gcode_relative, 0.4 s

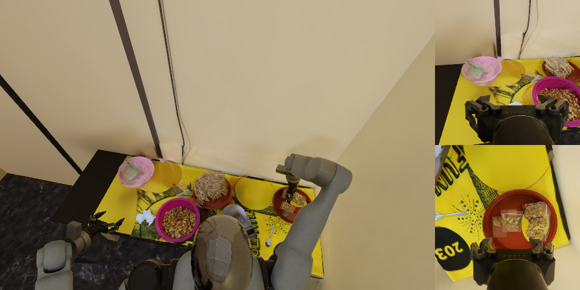R 430 -449 146, -14 -20 -97, 82 -57 0, 80. L 294 470 289, 74 -29 -60, -34 -94 3, 102. Camera -116 23 1304, 63 -4 -77, -3 -100 2

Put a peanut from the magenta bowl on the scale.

T1 G91 G1 X0.3 Y0.1 Z0.9 A0.0 B0.0 C0.0 S80.2
T2 G91 G1 X1.3 Y-3.6 Z-3.3 A1.0 B0.1 C-2.3 S101.8
